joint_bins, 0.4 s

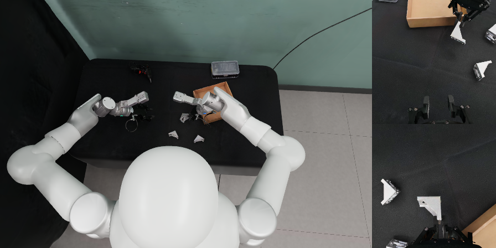R joints 74 29 -86 -78 39 50 38, 490 -34 82, 13 39 -91, 95 -30 1, 6. L joints -83 57 107 -82 -56 11 -39, 487 173 99, 24 -65 -72, -94 -34 0, 33. Camera 38 -37 1153, 35 2 -94, 4 -100 -1

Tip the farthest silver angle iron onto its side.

84 147 168 93 175 139 39 0 128 128 128 128 128 128 128 123
